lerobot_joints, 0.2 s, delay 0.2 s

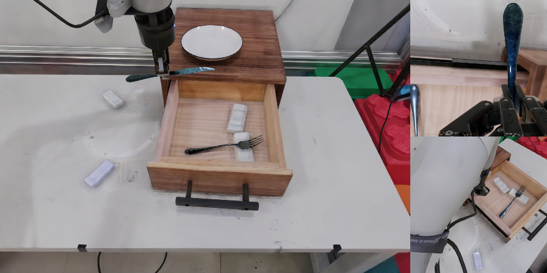R joints -128 -69 336 -72 -63 -94 -197, 595 109 184, 20 8 -98, 84 50 21, 11. Camera 113 -214 622, 59 25 -77, 41 -91 1
{"j1.pos": -128.1, "j2.pos": -69.0, "j3.pos": 336.5, "j4.pos": -71.8, "j5.pos": -63.1, "j6.pos": -94.1, "j7.pos": -197.2, "grip.pos": 12}

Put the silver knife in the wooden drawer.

{"j1.pos": -129.4, "j2.pos": -73.3, "j3.pos": 339.0, "j4.pos": -72.8, "j5.pos": -65.0, "j6.pos": -89.9, "j7.pos": -201.6, "grip.pos": 0}
